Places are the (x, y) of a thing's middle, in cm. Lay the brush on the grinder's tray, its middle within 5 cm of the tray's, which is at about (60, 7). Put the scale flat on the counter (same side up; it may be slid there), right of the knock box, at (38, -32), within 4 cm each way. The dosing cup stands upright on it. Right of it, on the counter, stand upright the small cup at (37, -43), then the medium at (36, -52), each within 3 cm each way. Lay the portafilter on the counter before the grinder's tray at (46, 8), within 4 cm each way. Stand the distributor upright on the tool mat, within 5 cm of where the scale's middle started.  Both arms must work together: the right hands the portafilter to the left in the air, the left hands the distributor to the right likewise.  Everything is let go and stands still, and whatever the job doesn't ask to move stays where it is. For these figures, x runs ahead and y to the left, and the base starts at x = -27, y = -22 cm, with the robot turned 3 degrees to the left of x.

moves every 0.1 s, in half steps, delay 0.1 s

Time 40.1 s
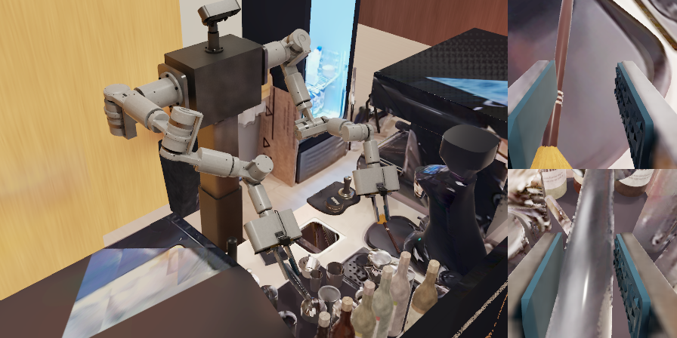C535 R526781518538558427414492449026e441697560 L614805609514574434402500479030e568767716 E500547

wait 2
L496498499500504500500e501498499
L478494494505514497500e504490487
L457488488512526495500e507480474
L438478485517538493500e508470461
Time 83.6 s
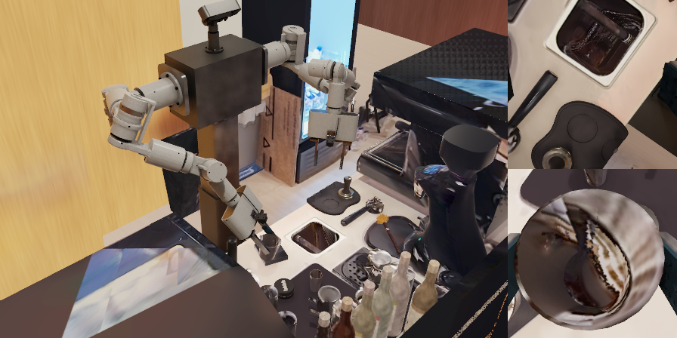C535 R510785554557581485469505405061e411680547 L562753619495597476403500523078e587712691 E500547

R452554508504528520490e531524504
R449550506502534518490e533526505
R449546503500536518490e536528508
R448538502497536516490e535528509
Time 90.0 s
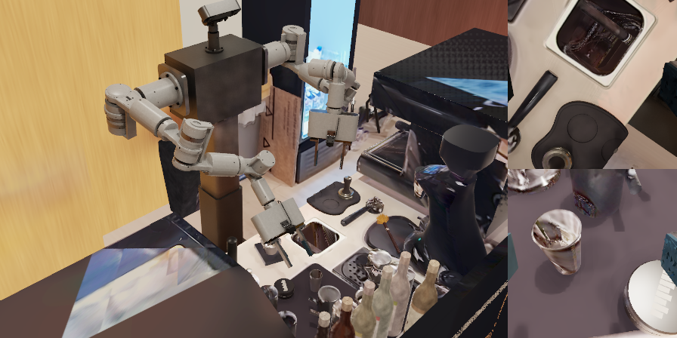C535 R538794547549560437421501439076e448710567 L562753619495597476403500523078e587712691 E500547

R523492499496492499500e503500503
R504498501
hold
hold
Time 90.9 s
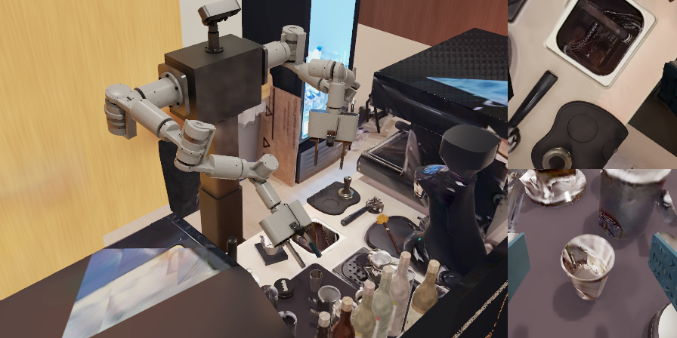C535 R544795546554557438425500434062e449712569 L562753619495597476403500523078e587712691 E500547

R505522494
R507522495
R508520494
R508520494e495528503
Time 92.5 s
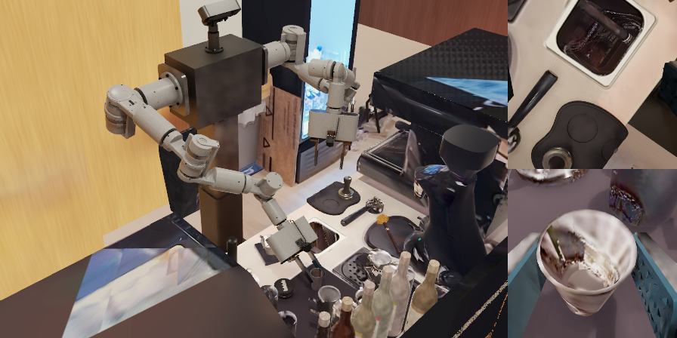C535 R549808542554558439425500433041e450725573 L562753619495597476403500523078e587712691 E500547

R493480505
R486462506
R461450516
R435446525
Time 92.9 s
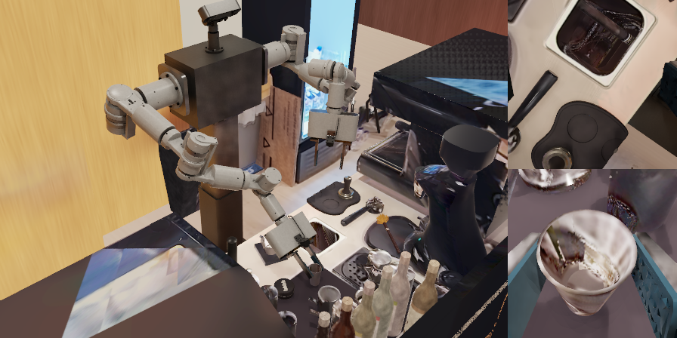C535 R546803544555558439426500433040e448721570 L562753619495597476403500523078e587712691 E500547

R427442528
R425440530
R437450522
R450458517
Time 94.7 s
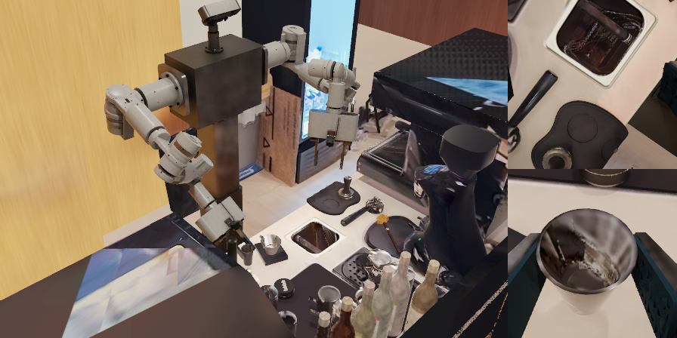C535 R494805567564558449438499422040e436714557 L562753619495597476403500523078e587712691 E500547

hold
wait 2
R500508500
R500516500503502500490
R500518500
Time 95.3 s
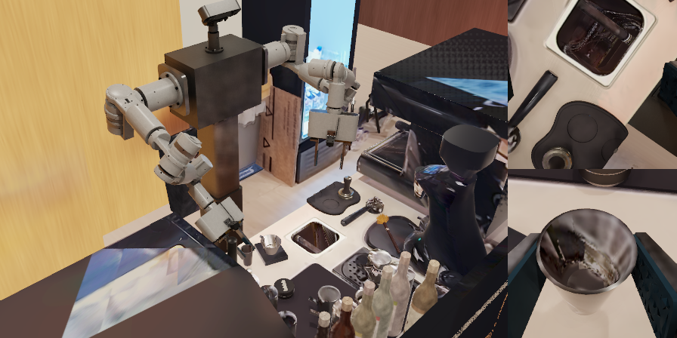C535 R494806567564557449438499422040e436714557 L562753619495597476403500523078e587712691 E500547

R500514500
R500510500e513502509
R500508500e515498510
R501504501499498499517
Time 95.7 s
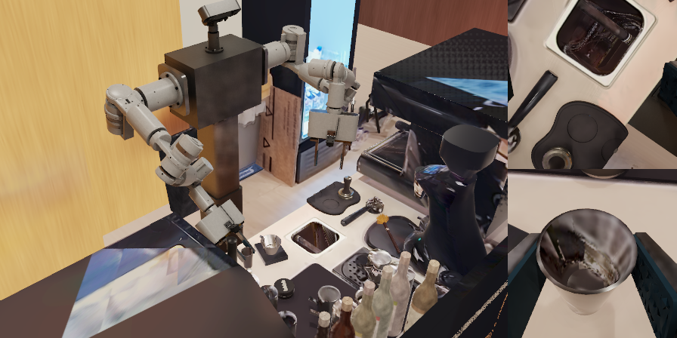C535 R494808567564557449437501422040e437716558 L562753619495597476403500523078e587712691 E500547

R501500501500500500517
R500500500500500500513
hold
hold
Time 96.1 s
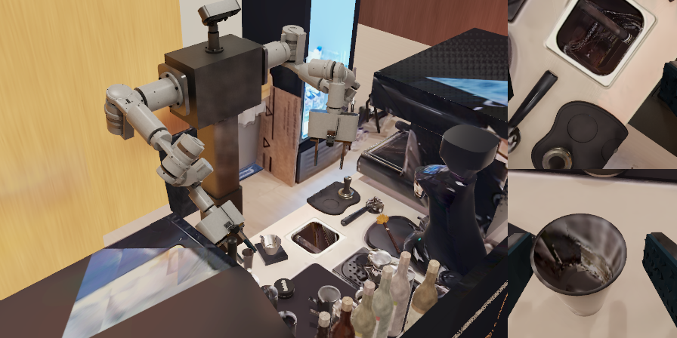C535 R494809566564557449437500422056e438716559 L562753619495597476403500523078e587712691 E500547

hold
hold
R500482500
R500464500
R500446500
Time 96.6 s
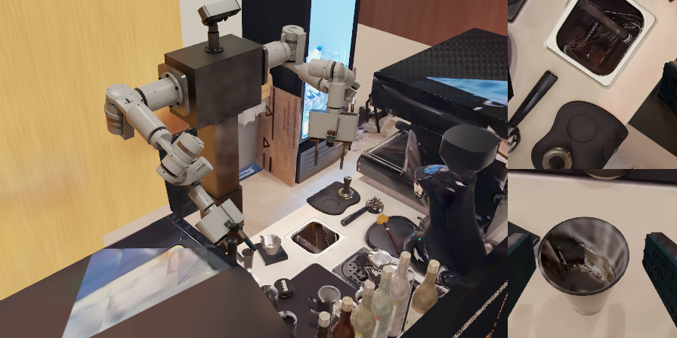C535 R494806567564557449438500422056e439712559 L562753619495597476403500523078e587712691 E500547

R501434501
R501438499e606364589
R501446499
R508460497493496502500
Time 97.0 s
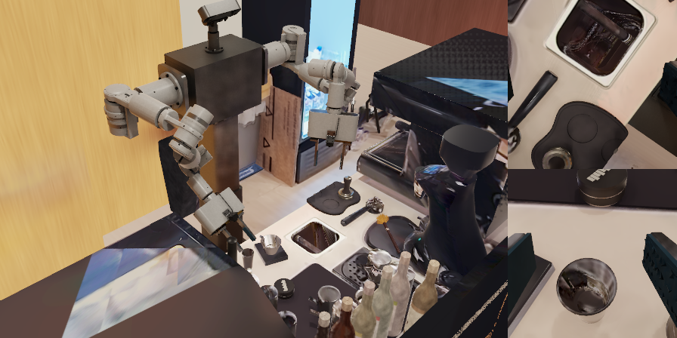C535 R494794567564557449437502423056e448696566 L562754619495597476403500523078e586712691 E500547

R504486504
hold
L501506501
L500504500
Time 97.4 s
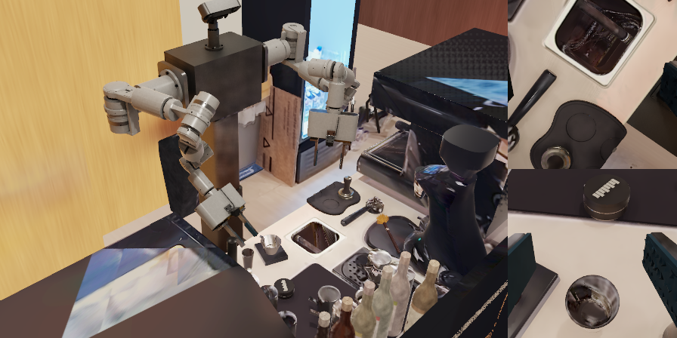C535 R495791567565557449438501422056e453689571 L562753619494597476403500523078e586711691 E500547

hold
hold
hold
hold
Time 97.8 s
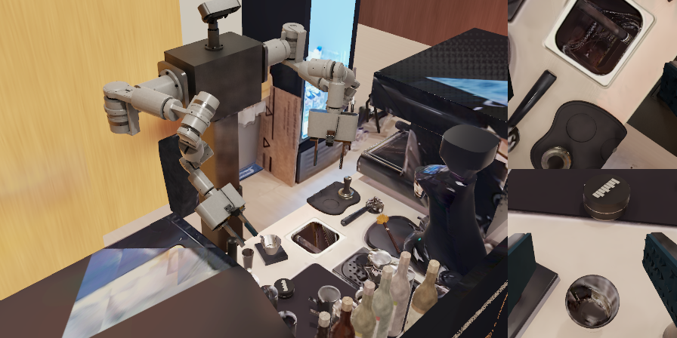C535 R495791567565557449438501422056e453690571 L561753619494597476403500523078e586711691 E500547

hold
hold
hold
hold
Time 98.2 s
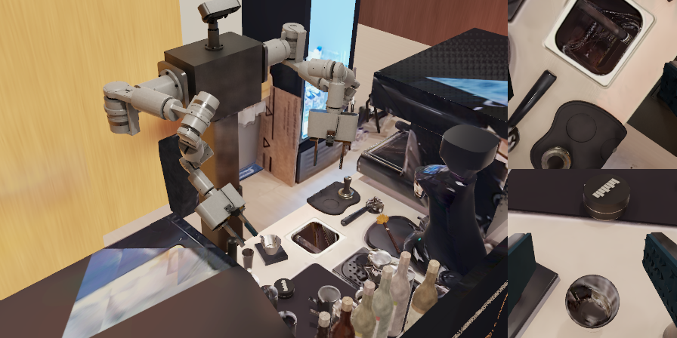C535 R495791567565557449438501422056e453690571 L561753619494597476403500523078e586711691 E500547

hold
hold
hold
hold
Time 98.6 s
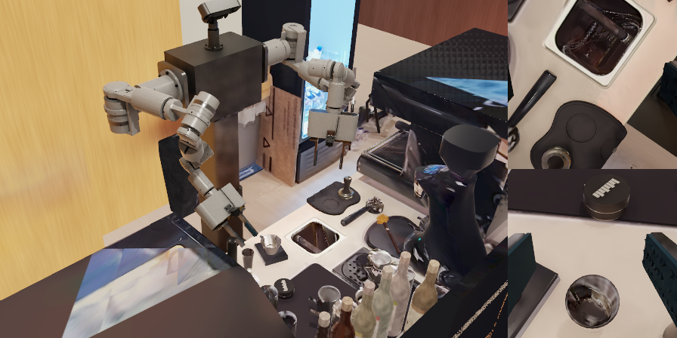C535 R495791567565557449438501422056e453690571 L561753619494597476403500523078e586711691 E500547

done
